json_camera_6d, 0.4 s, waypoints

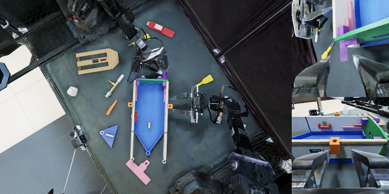R 117 31 786, -95 -1 31, 5 -99 10, 39. L 81 -110 795, 61 66 44, -62 5 79, 36. Camera 863, 0 -9 -100
{"right": {"position": [0.117, 0.031, 0.786], "rotation": [-0.310, -0.107, -0.945, 0.047, -0.994, 0.097], "gripper": 0.039}, "left": {"position": [0.081, -0.110, 0.795], "rotation": [-0.496, 0.749, -0.439, -0.616, 0.053, 0.786], "gripper": 0.036}}

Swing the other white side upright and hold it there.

{"right": {"position": [0.124, 0.030, 0.775], "rotation": [-0.308, -0.104, -0.946, 0.043, -0.994, 0.096], "gripper": 0.040}, "left": {"position": [0.082, -0.112, 0.797], "rotation": [-0.487, 0.754, -0.441, -0.621, 0.057, 0.782], "gripper": 0.036}}
